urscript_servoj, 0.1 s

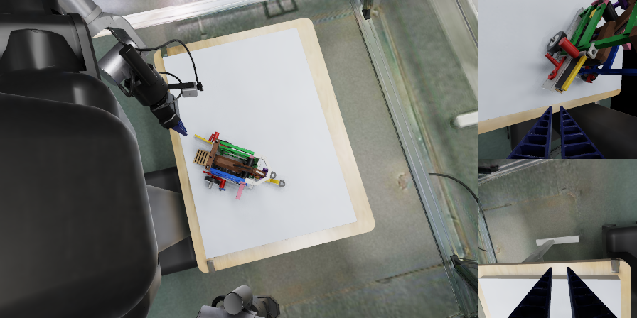R joints -13 -70 49 -138 -26 82 77, 201 -291 153, 18 -21 -96, -97 12 -21, 23. L joints 21 75 -46 -119 32 6 37, 108 218 104, 32 -51 -80, 1 -84 54, 13. Camera 211 -50 995, 4 16 -99, 97 -24 0
servoj([-0.2207, -1.2249, 0.8625, -2.4133, -0.4583, 1.4301, 1.3469]) # right
rq_move(199) # right
servoj([0.3747, 1.3143, -0.8099, -2.0781, 0.5636, 0.1002, 0.6528]) # left
rq_move(224) # left

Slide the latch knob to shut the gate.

rq_move(200) # right
servoj([-0.0189, 1.4256, -1.2279, -1.9561, 0.7340, -0.1051, 0.4867]) # left
